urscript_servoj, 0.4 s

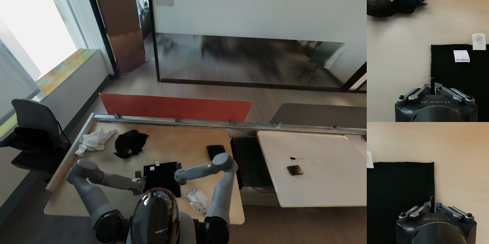R joints -159 -73 76 99 138 8 46, 481 -31 16, 46 10 -88, 20 -98 -1, 9. L joints 158 39 -65 -116 -128 -25 -48, 422 260 14, 52 10 -85, 20 -98 1, 9. Camera -79 -62 1328, 66 0 -75, 4 -100 3
servoj([-2.7726, -1.2811, 1.3275, 1.7299, 2.4021, 0.1409, 0.7944]) # right
rq_move(232) # right
servoj([2.7495, 0.6832, -1.1323, -2.0227, -2.2359, -0.4316, -0.8332]) # left
rq_move(233) # left

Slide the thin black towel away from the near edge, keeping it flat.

servoj([-2.7396, -1.2675, 1.3356, 1.7598, 2.4166, 0.1295, 0.8057]) # right
rq_move(255) # right
servoj([2.7047, 0.6614, -1.1307, -2.0537, -2.2470, -0.3982, -0.8498]) # left
rq_move(255) # left
